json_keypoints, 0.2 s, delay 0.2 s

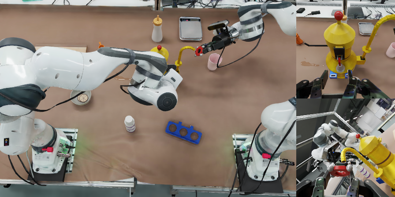R 405 -215 273, -60 79 13, 47 48 -74, 46. L 280 -18 226, 71 5 -70, 7 -100 -1, 46. Camera -285 17 1158, 44 2 -90, 3 -100 -1
{"right": {"points": [477.7, -309.0, 256.7, 390.0, -230.4, 296.9, 420.8, -198.7, 248.1]}, "left": {"points": [194.8, -23.8, 310.2, 282.3, -50.5, 225.9, 278.0, 15.4, 226.3]}}

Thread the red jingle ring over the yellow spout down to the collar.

{"right": {"points": [483.2, -300.3, 250.7, 396.4, -220.8, 286.3, 421.8, -193.8, 247.3]}, "left": {"points": [194.8, -23.9, 310.1, 282.3, -50.6, 225.8, 277.9, 15.3, 226.2]}}
